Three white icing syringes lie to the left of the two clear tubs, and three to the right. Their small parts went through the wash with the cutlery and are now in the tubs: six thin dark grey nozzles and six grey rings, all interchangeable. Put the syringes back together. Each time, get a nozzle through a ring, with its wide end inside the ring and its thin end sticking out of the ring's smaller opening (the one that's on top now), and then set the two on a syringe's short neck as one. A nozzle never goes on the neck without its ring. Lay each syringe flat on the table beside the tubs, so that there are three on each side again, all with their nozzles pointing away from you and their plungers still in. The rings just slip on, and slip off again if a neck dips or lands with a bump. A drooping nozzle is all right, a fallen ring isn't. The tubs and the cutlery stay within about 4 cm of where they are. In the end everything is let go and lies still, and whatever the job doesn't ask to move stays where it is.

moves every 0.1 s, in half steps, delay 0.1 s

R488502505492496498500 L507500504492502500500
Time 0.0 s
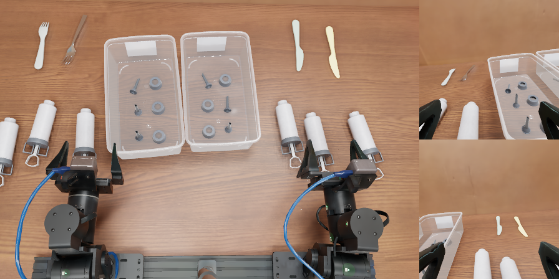C571 R572671307497498600600507504094 L446676307499507600599510500095

R475502510486492497500 L515498508484504498500
R456498518475486494500 L523490514474506498500
R449478523473486491500 L528464519472506495500
R441464529474486489500 L533456526468504494500
R439466532474488488500 L535458533466504494500
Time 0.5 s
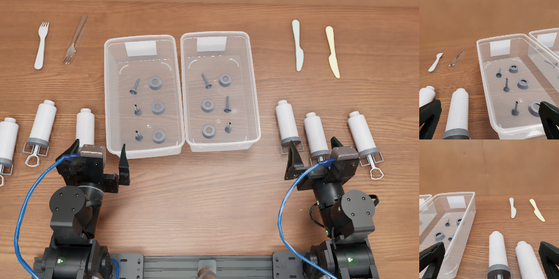C571 R562677310484519597599508515094 L451681309505529596599509492095

R463466526486496490500 L522462526481500495500
R462466528488498491500 L524460528484498496500
R451466533484496490500 L529466532478498497500
R451466533483496492500 L527460533483498496500
R450468535485498494500 L526462535484496496500
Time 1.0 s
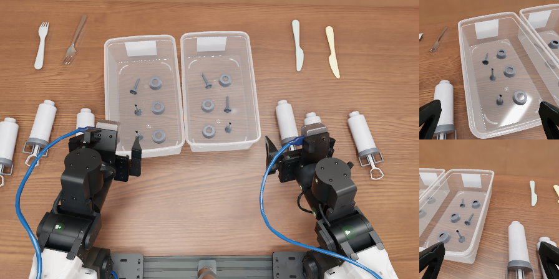C571 R550679314476542588597502525094 L459680313509553585599505486095

R442472535483500496500 L529464532483498496500
R437466538484498496500 L532460537484498496500
R437466540486500497500 L527464533489496495500
R441468539488502497500 L522466528493496494500
R446470536492502498500 L517468525497496495500
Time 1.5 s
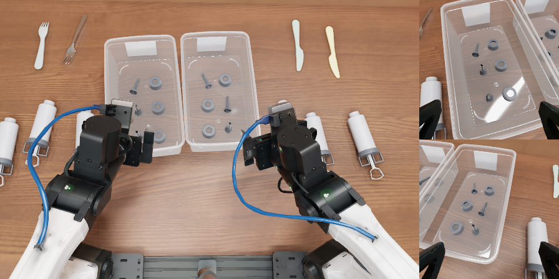C571 R537681318475561576595500531094 L465680318510567573599503485095

R455470532494504501500 L515468522499498498500
R469468525 L512468517
R472468524501504502500 L509470514
R474470522501504502500 L505470514507498498500
R474472522501502502500 L503472513507496498500
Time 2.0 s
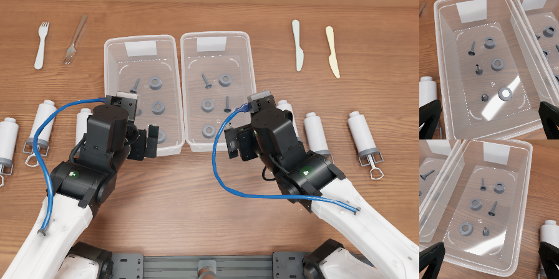C571 R529682321476568570594499533094 L467680319510571570599501485095

R476472523501504502500 L503470513507498498500
R478470521501504502500 L503470513507498498500
R476470521501502502500 L502476509
R476470521 L501488504
R481472520
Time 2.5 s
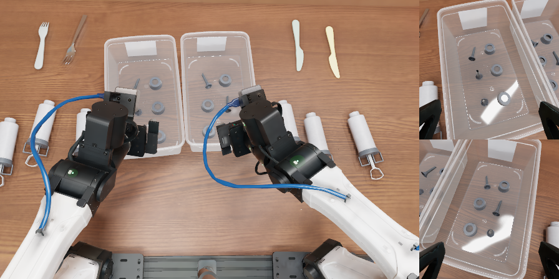C571 R526682322477571566594499534094 L467676321510569572599500485095

R486472517505504503500
R490470516505504503500
R490470516505504503500
R492470515507504504500
R492472515507504504500
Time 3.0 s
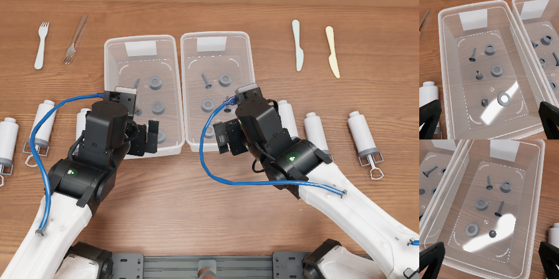C571 R525682323477572566594499534094 L467676321510569572599500486095

R495476511505504503500
R496484509
R499492504
R500500500
hold
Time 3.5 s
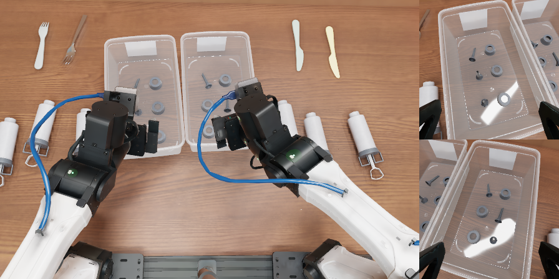C571 R524678325477570568595500532094 L467676321510569572599500486095

hold
R496508507492500498500 L500508510493500504500
R492516515486502497500 L497516520486498507500
R485524527476504496495 L496528534478498513494
R480530532467504498495 L492534541473498516494
R476534539463506501488 L490540551471498520488
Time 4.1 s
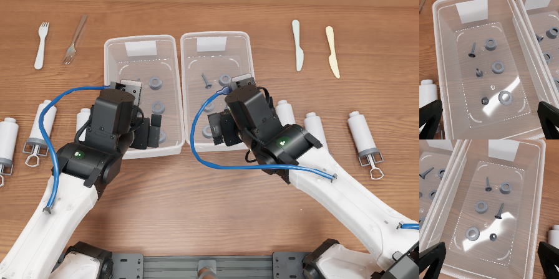C571 R522682326482577561595498531091 L468679325507576564599503486091

R477538544460508503491 L484542558468498521488
R475540543458510504488 L479546561466496523488
R473542543458510504490 L476548564466496523488
R473544545457510506488 L476552564468498523488
R475548545457512506489 L474554566467498525488
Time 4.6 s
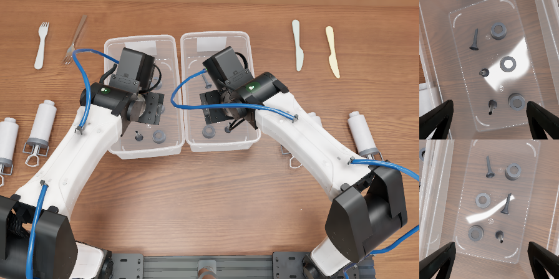C571 R517690334490593536597501525070 L467690336495591541598513485069

R475552543457512506488 L472558563467498525488
R476550539459512507491 L473556561470498523488
R481538528471508509500 L475542545479500518488
R484534525475508510500 L475534537484500517488
R489528518477508509500 L476528531484500515488
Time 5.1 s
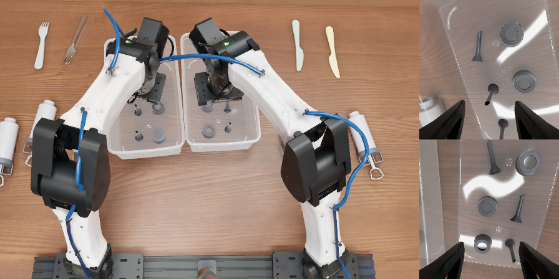C571 R513699342493599511598505518055 L466700348481596520596522481047

R489530520479508509500 L476532531485500513488
R494532515480508507500 L475534525487500511492
R498526510484506506500 L476528515489498510500
R498522510488506507500 L479522511492498508500
R498520508488506507500 L481520512492500508500
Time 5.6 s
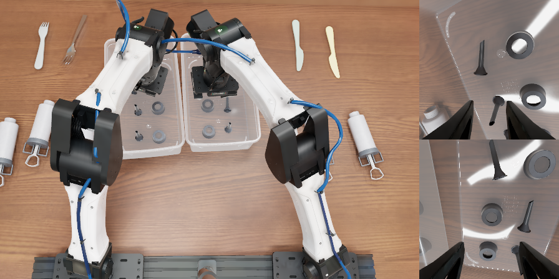C571 R510703345492600501599508514055 L465705353475596513594527479033

R501522506486506505500 L481524512490500508500
R502526507486506505500 L481526510490500508500
R502526507486506505500 L479526509490500508500
R503522505488504505500 L480522507492498508500
R503516503490504506500 L481518504494498507500
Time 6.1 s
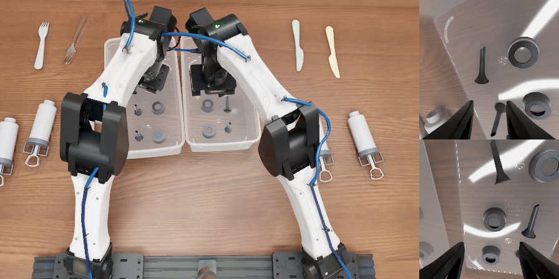C571 R509706347492600496599509511055 L464707355472596509593529477033

R504512501492504506500 L482514500495498505500
R504510501495502505500 L482512498
R506510501493502504500 L484512498
R506510499493502504500 L484514498
R506510501495502503500 L484514496
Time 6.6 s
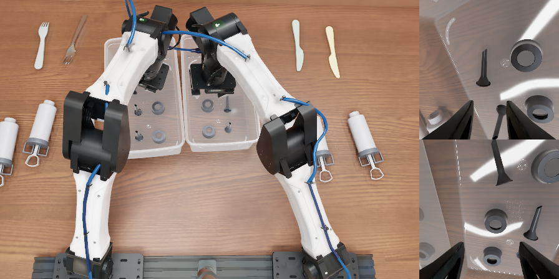C571 R509706347490599494599510510055 L464708356471595508593530477033

R502508499 L488508497
R501506494 L494502499
R501506494
R501506494
R501506494
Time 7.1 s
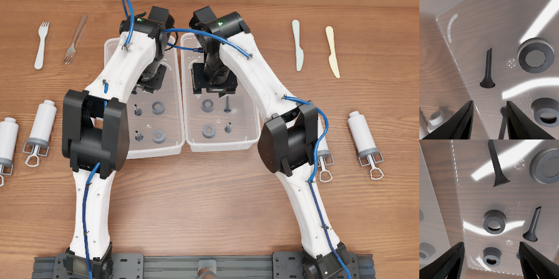C571 R510706347489599493599512509055 L462709356470595506592531478033

R501506494
R501504496
hold
hold
hold
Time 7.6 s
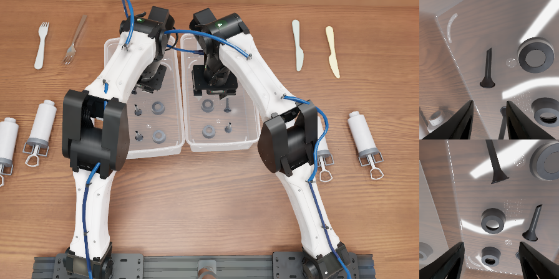C571 R510708346490599491599511509055 L462709356470595506592531478033

hold
R500496502
R500496502
R500496502
R500496502
R498496501
R500516498 L491518496
R501532494 L482532491
R505524489 L481530487
R502502492 L482524489
R495490503507500504500 L488518499
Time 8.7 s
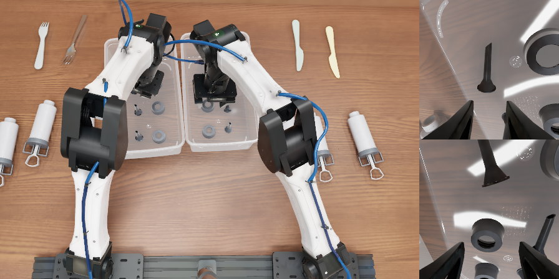C571 R511717345491599488599510509055 L460714354469595504592531477033

R496490501507500504500 L488518497
R496486501507500504500 L488516497
R496490501505500503500 L490514498
R496496501 L492514498
R496502501 L492516498
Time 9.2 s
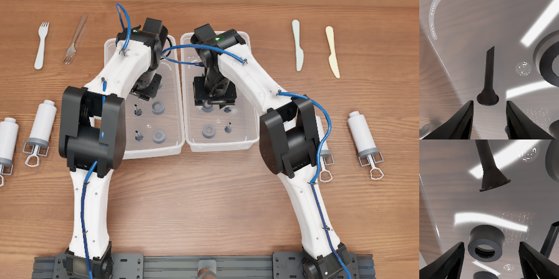C571 R511719345490599490599511509055 L458718354469595505592531477033

R496502501 L492514498
R495502505 L494510501
R494502509 L494510507
R493502511 L495510505
R493502511 L494508507
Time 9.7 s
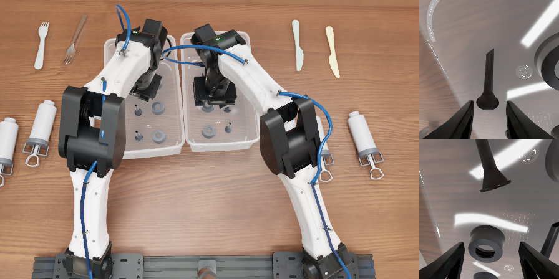C571 R511719345490599491599511509055 L458718355469595505592531477033

R494502509 L495510505
R494502507 L495510505
R494502507 L495510505
R494502507 L495510505
R497502503 L495510505
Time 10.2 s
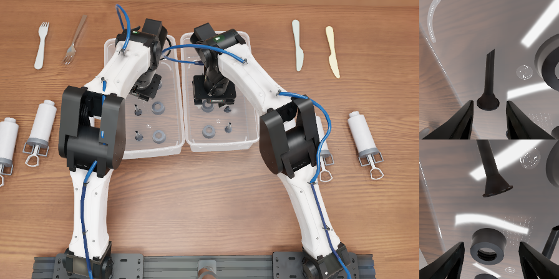C571 R510719346489599492599511509055 L458718355470595505592531477033

L497510503
L498508500
L498508500
L499508498
L499508498
L499508498
L499508498
L499508498
L499508498
L499508498
R500502500500500500494 L499508498500498500494
R500502500500500500494 L499508498500498500494
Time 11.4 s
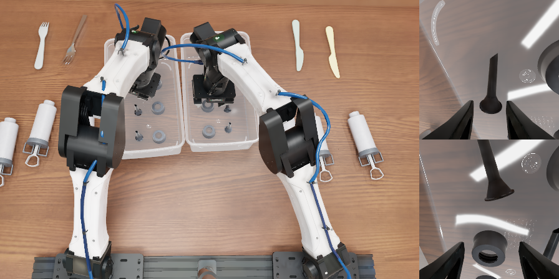C571 R510719346489599492599511509054 L458718356470595506592531477031

R498502500500500500488 L499508496498500500488
R498502500500500500488 L498506493498500500488
R498500500500500500488 L498506493498500500490
R498500500500500500488 L498504491498500500494
R498500500500500502488 L498504491496500499494
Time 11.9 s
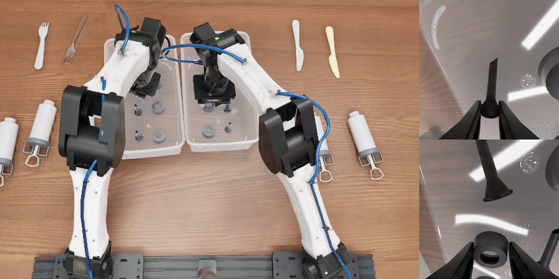C571 R510719346490599492599511509034 L458719356470595507592531478019

R498498500500500502488 L500504492496500499494
R498498500500500502494 L500504492498500500504
R498498500500500500494 L500504492
R501476502500500500494 L507480489
R503452503500500500504 L515456489
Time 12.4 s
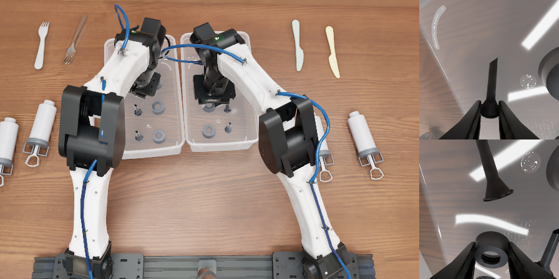C571 R510719346490599492599511509032 L458719356470595507592531478018

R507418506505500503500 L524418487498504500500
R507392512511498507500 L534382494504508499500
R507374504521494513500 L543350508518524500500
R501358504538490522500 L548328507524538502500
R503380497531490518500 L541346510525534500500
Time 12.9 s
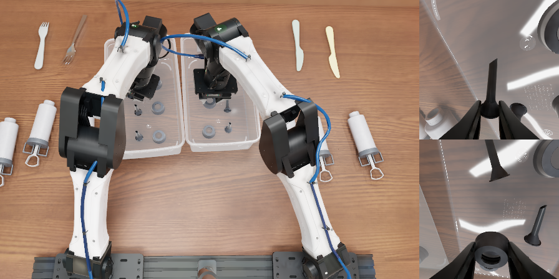C571 R510709345488599493599513509030 L458712350467594498591531471018

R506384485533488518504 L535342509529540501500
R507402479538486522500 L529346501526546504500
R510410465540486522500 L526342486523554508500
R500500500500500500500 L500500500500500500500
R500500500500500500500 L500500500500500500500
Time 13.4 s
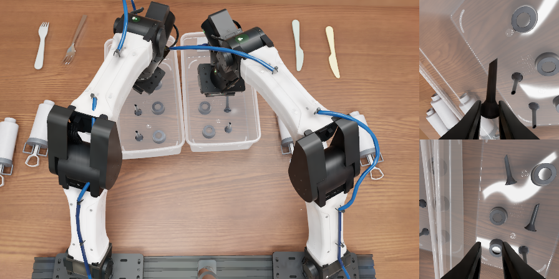C571 R510694344475596513596523518022 L462694350467593512581535454018

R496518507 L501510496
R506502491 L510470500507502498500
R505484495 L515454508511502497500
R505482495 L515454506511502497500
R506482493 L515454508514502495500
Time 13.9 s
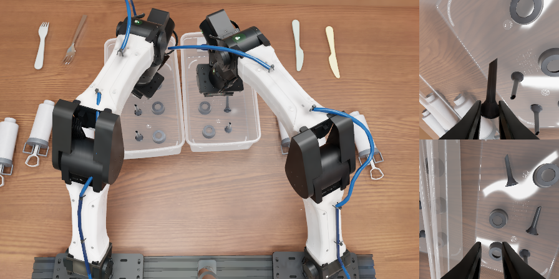C571 R509697345475596511596522517022 L460700348465593506581534453018

R506482493 L517440506515510497500
R503478495 L515426499515518497500
R502472500506500501500 L517408490516530502500
R500474502505500503500 L516406477513540505500
R501484502 L516408469510548511500
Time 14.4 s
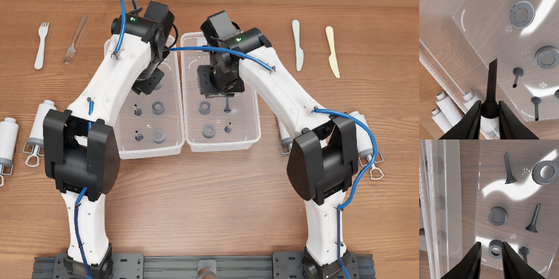C571 R510696344475596512596523517022 L462690348467593515578536449018

R502496500 L514412466509552513500
L508440477505540512500
L512442476505540512500
L517440473507544514500
L526430467508550516500
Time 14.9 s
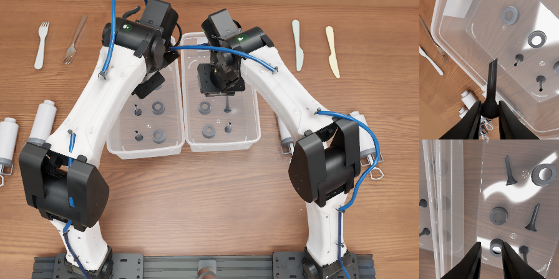C571 R510695344475596513596523518022 L464676343469591529561542433018

L530418468513554515500
L530420468512554517500
L530426468512552519500
L532432469512552519500
L533434467512552519500
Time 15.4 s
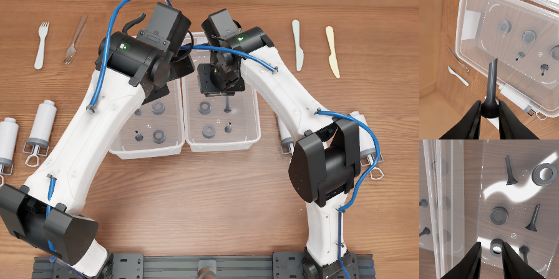C571 R509695344474596513596523518022 L472660337474585546534553422018

L533434467512552519500
L533434467514552520500
R500502500499508498500 L535436467516552520500
R500502502497516497500 L535434467516550520500
R503504505493528496500 L535436465516550520500
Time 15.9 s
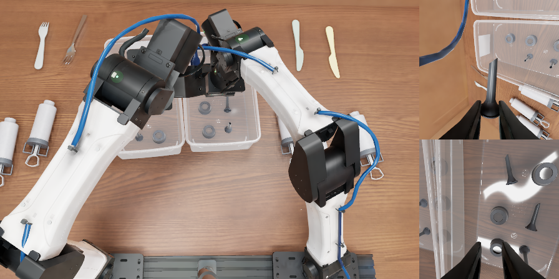C571 R509695344475596512596523516022 L479646331485578561502562422018

R501506504490538498500 L537436468516550520500
R500508508491546496514 L538430470518550519500
R499508512491552496505 L538424470521550515500
R499512514489556493504 L541418469523550514500
R501518515487558493500 L540418464523550514500
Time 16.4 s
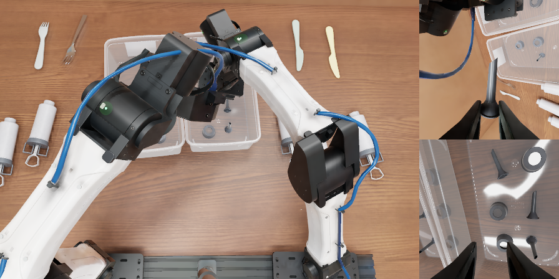C571 R510694343477597512597524492030 L487635325498571570472567431018

R503526515485558492508 L541420465523550514500
R503532513486558490506 L541422465523552514500
R503530513486558490509 L544426463523552514500
R501530513488558491506 L547426460524552512500
R501528513490558491509 L545430459522552512500
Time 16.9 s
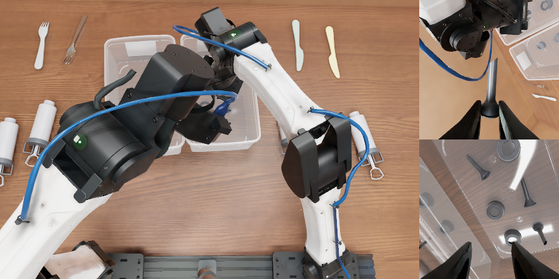C571 R510695344483598510589519458042 L494622318514561578447571454018

R502530511488556491506 L542432461522548512500
R502528511492542492500 L532450471517536508500
R502528511492542492506 L527458474513530505500
R502530509492546492506 L525462475511528505500
R500532510490552491509 L521468480510522500500
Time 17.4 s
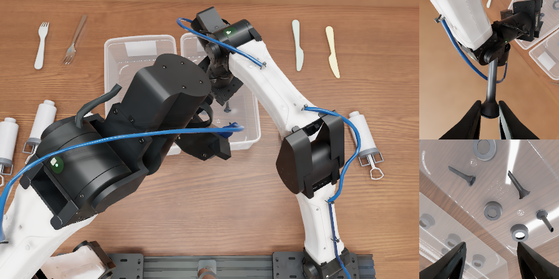C571 R509696344488599508573515434053 L500613313528555579434571474018

R498534508488556491506 L516478485506516499500
R496536507488556489500 L511486488504510499500
R496536507490558489500 L511486490502508499500
R494538507490558489500 L509486490503508497500
R495538505490558491500 L508486492503506497500
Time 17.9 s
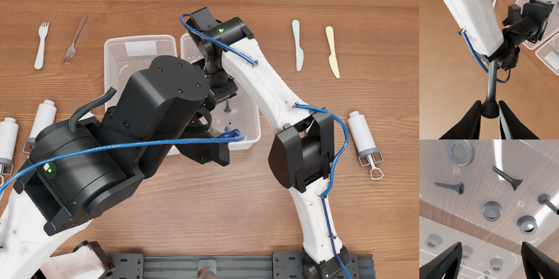C571 R508698344492600504548508413060 L501611312532553578431570480018

R497540505490554491500 L508492494501506496500
R497542505490548491500 L505492495
R497540505492540492500 L501492496
R495540505492534492500 L499494498
R495538503492532492500 L498494500
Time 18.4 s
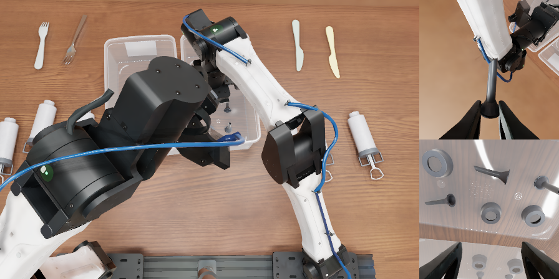C571 R507701345494600501521502402060 L502610311534553578432571482018

R497534503494522492500
R500532502496514493500
R500528502498508493500
R500526502498504493500
R502526500496502493500
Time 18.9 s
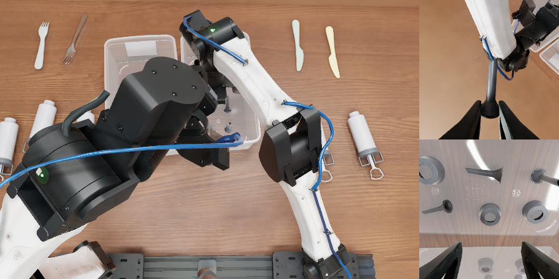C571 R506703345495600500510500401060 L502610311535552578432571483018

R502526500496502493500
R500522502498502493500
R501514502
R501504502
R501498502
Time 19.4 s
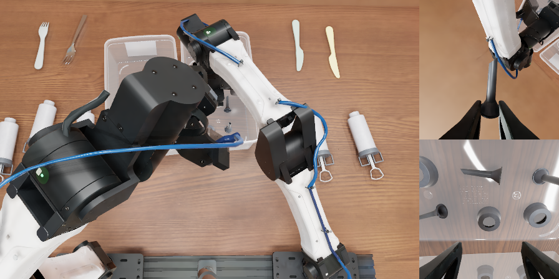C571 R506706345497600498509498400060 L502610311535552578432571483018

R501498502
hold
hold
hold
hold
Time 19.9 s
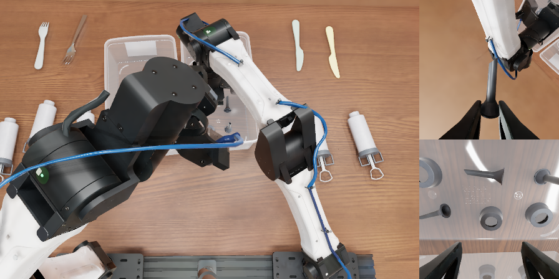C571 R506705345498600499509499400060 L502610311535552578432571483018

R505522495499500496500
R508538492500498492500
R510538486498500491500
R510534486498500491500
R506528491
R506528493
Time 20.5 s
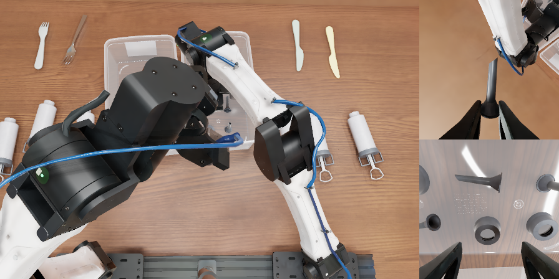C571 R507712344502600498509498400060 L502610311535552578432571483018

R506524491
R506518493
R504516493
R504514493
R503510495
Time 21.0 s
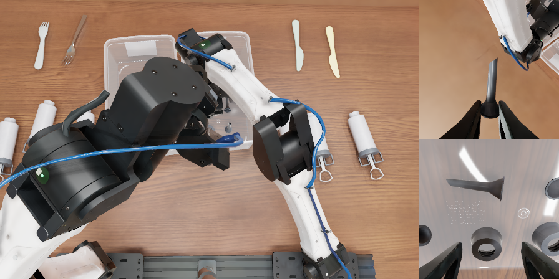C571 R508717344503600498509498400060 L502610311535552578432571483018

R501506496
R498502501
R497502503
R497502505
hold
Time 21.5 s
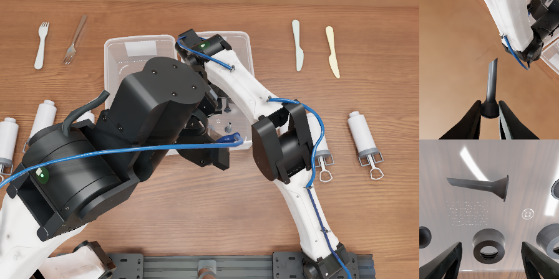C571 R507718345502600498509498400060 L502610311535552578432571483018

hold
hold
R498500500502500500494
R498500500502500500494
R500500500500500500488
R500500498500500500488
